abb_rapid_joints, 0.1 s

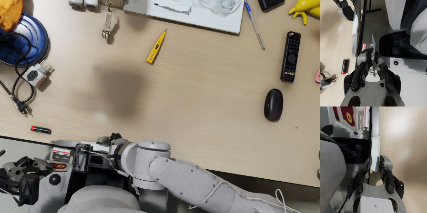R joints -68 -60 21 -116 -64 -20 67, 151 46 17, -7 46 -88, 100 6 -5, 27. L joints 114 -14 -41 -112 98 3 21, 70 188 19, 20 -78 -60, -97 -7 -23, 4. Camera 290 46 857, 1 -17 -99, 17 -97 17
T_ROB_R: MoveAbsJ [-68.1,-60.1,20.5,-115.7,-64.1,-20.5,67.4], vmax, fine, tool0;
T_ROB_R: g_MoveTo 27.1;
T_ROB_L: MoveAbsJ [113.7,-13.7,-41.3,-112.3,97.8,2.6,21.0], vmax, fine, tool0;
T_ROB_L: g_MoveTo 3.8;

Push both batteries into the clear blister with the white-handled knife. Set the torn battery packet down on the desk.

T_ROB_R: MoveAbsJ [-67.8,-59.8,19.9,-115.8,-63.9,-19.9,67.2], vmax, fine, tool0;
T_ROB_R: g_MoveTo 0.0;
T_ROB_L: g_MoveTo 2.4;
